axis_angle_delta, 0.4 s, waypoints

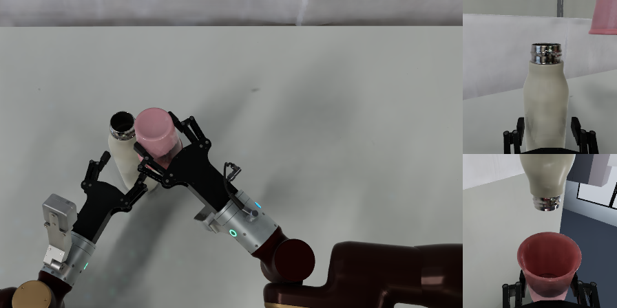R 464 175 288, 63 73 27, -76 65 0, 57. L 488 254 119, 91 -42 0, -42 -91 0, 66. Camera 86 64 1043, 42 1 -91, 2 -100 0

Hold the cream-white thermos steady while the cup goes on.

right position: 2.9 3.5 0.3; rotation: 0.66 -0.57 0.49 0.3; gripper: 4.4
left position: 1.1 -0.3 0.0; rotation: -0.62 0.51 0.60 0.4; gripper: 5.4
